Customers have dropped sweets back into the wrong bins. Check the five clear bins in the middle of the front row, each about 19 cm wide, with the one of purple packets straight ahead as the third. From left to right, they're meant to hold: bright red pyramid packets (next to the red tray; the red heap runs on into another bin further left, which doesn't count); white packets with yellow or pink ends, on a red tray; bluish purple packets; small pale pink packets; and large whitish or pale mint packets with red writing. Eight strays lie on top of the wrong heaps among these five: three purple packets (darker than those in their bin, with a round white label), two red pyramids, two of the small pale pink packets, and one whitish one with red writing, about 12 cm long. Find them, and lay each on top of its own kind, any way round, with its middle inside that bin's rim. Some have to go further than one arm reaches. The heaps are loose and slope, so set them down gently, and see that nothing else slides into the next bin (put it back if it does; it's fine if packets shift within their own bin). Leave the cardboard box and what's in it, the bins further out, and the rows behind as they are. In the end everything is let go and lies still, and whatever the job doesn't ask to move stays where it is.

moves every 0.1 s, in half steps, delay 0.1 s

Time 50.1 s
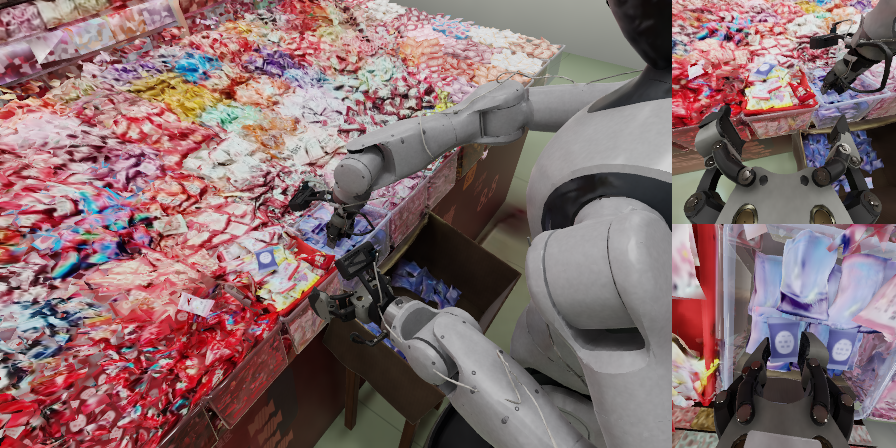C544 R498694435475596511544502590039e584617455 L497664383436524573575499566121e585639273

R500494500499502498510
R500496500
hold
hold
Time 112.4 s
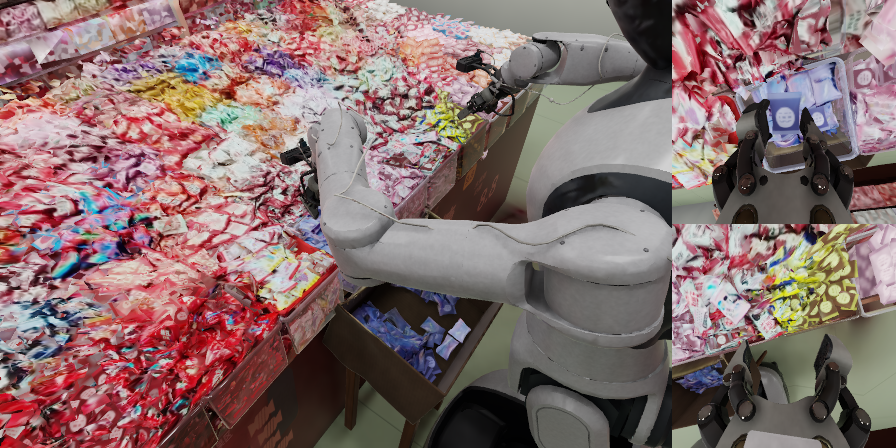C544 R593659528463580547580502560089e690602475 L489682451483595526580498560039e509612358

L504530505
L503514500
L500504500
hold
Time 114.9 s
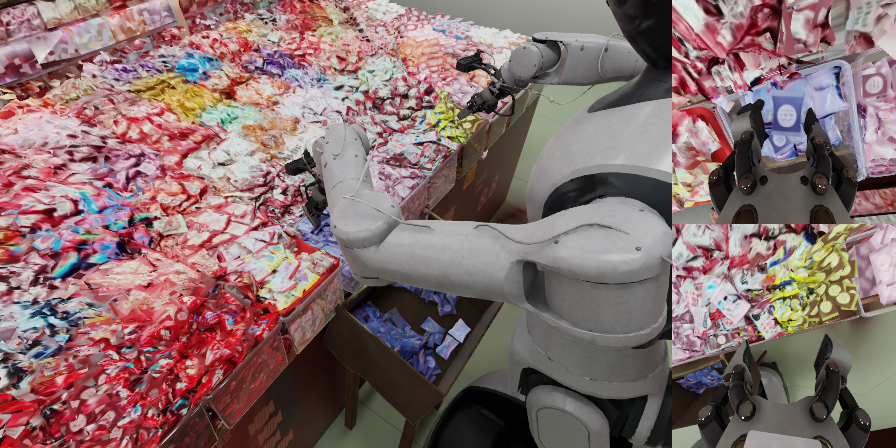C544 R593659528463580547580502560089e690602475 L490691453482595526580498560051e513615361

hold
L502480499
L500462500
L502446486507500505500
L504440466512500509500
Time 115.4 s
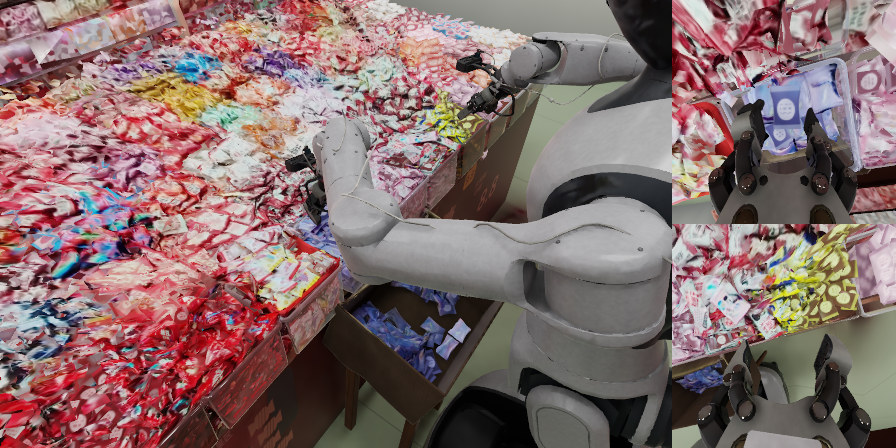C544 R593659528463580547580502560089e690602475 L490686452482595526580498560051e511614358

L510442436518500514540
L513444416524500517540
L522454401524502517535
L522454399524500517516
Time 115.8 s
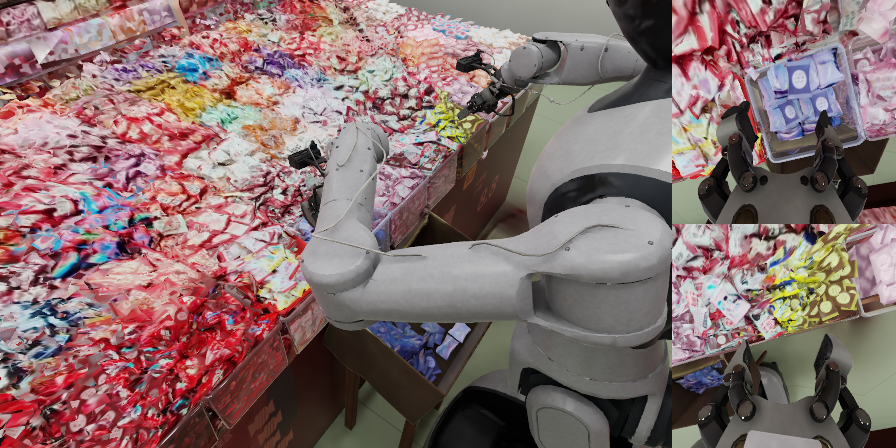C544 R593659528463580547580502560089e690602475 L492675439472588538579499561087e503614337

L524454397524500517506e505520361
L522456396522500518500e518518361
L524462402522500515500
L521464410520500515500
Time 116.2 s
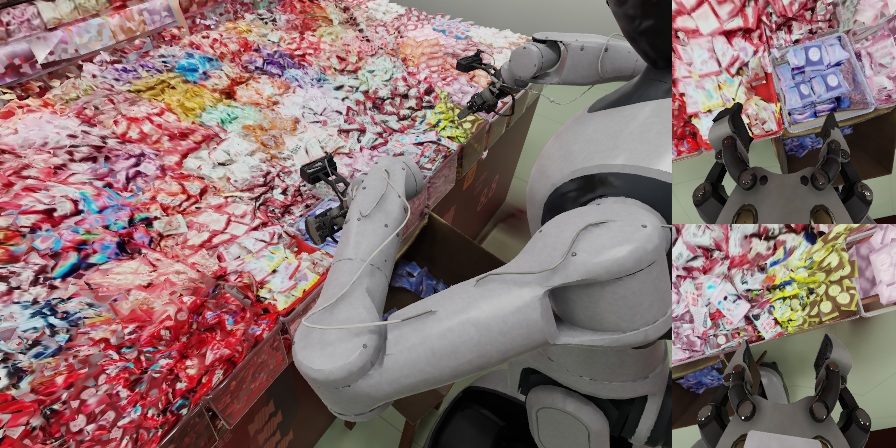C544 R593659528463580547580502560089e690602475 L496664416460574554580499560098e504615307

L515472419516500513500
L515478429513500510500
L514490443505500503500e534490433
L511498456e528494452
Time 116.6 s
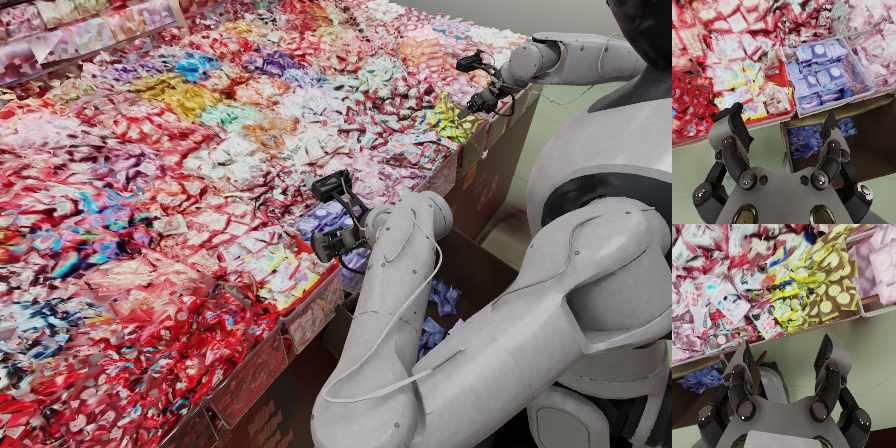C544 R593659528463580547580502560089e690602475 L499659402455566560580499560098e510612289

L504500476
L501500492
hold
hold
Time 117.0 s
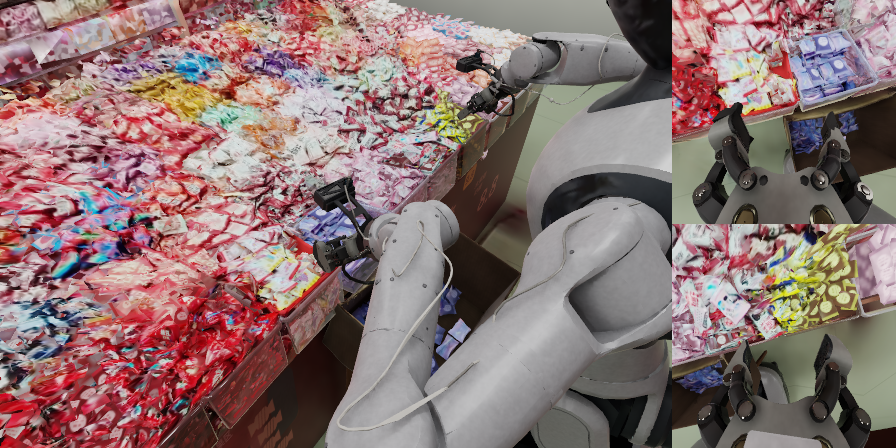C544 R593659528463580547580502560089e690602475 L499660399455566560580499561098e513612285

hold
hold
hold
hold
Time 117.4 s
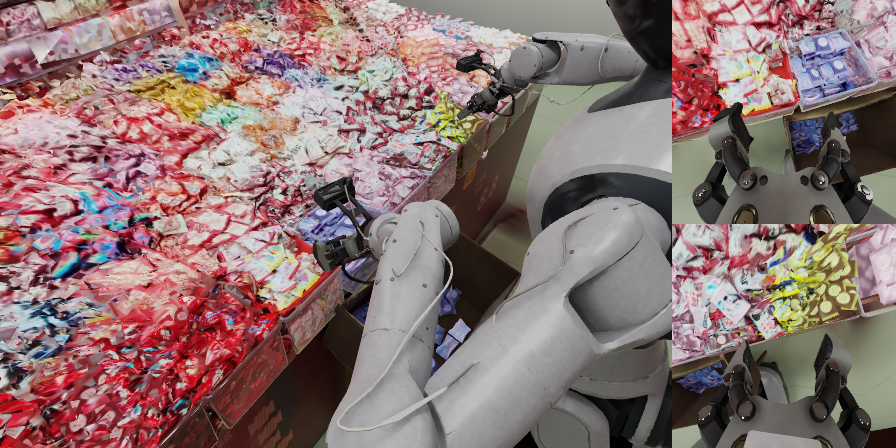C544 R593659528463580547580502560089e690602475 L499659399455566560580499561098e513612285

hold
hold
hold
hold
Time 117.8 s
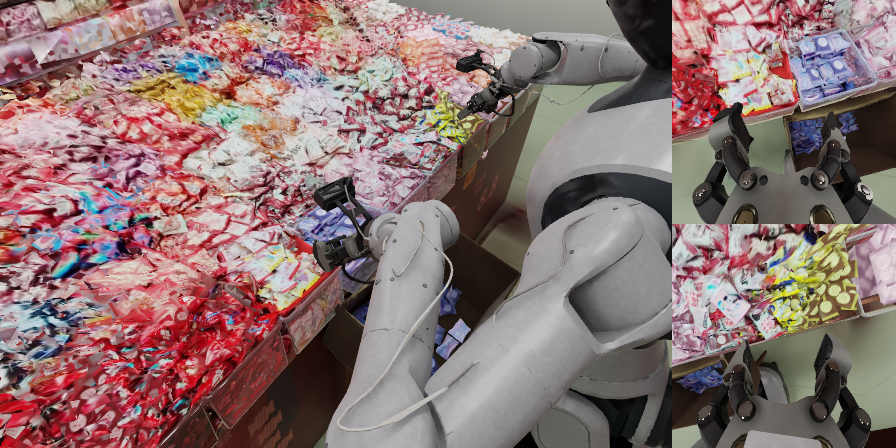C544 R593659528463580547580502560089e690602475 L499659399455566560580499561098e513612285

hold
hold
hold
hold
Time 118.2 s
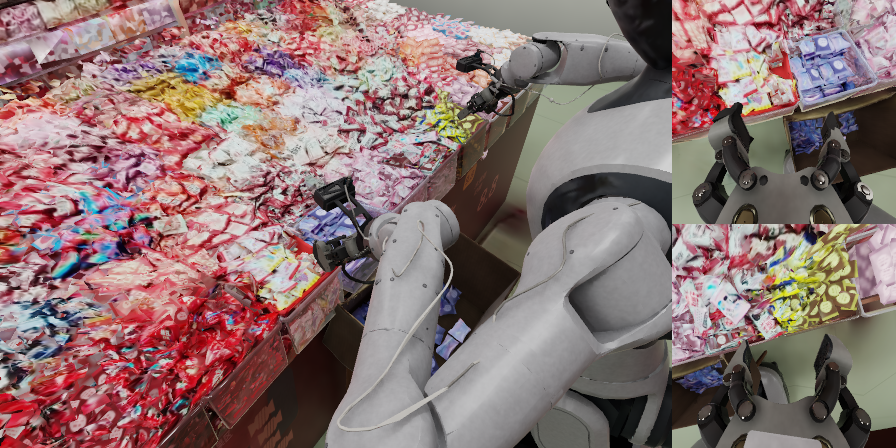C544 R593659528463580547580502560089e690602475 L499659399455566560580499561098e513612285

done
